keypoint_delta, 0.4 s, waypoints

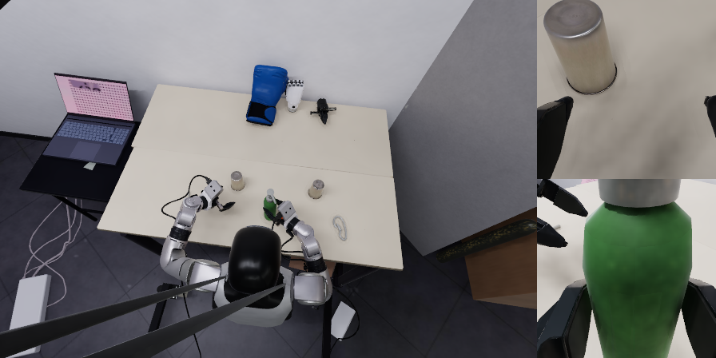R 26 937 391, -70 19 69, 70 2 71, 48. L -144 970 444, 65 55 52, 62 0 -78, 82. Camera 1053, 2 88 47, 100 -2 0

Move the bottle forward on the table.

R483498551563496566510494498 L498488531497505492500508494
